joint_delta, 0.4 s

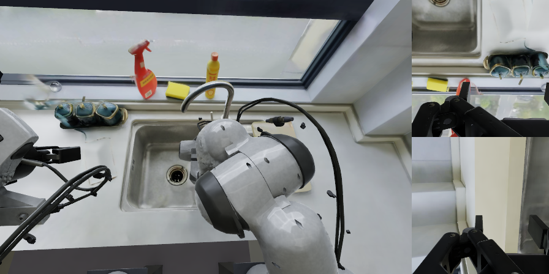R joints 32 45 -8 -116 -60 100 68, 481 -293 27, 2 -97 -24, -1 24 -97, 60. L joints 4 -62 7 -159 2 126 7, 351 306 397, 48 -1 -88, 1 100 0, 89. Camera 151 1 867, 45 -8 -89, -4 -100 7

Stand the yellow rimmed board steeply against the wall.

R485500484476461544514499
